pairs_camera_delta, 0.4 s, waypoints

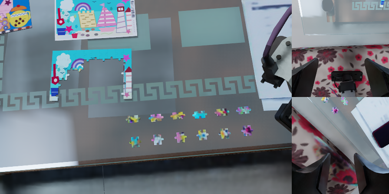R 233 40 556, -24 3 97, 58 -79 17, 44. L -362 44 431, 0 -19 98, 100 -7 -2, 87. Camera 704, -3 -32 -95

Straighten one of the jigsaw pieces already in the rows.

R: position x=+41 y=+0 z=+4 rotation rx=-3.8 ry=+0.9 rz=+9.8 grip=+1 | L: position x=+0 y=+0 z=+0 grip=+1
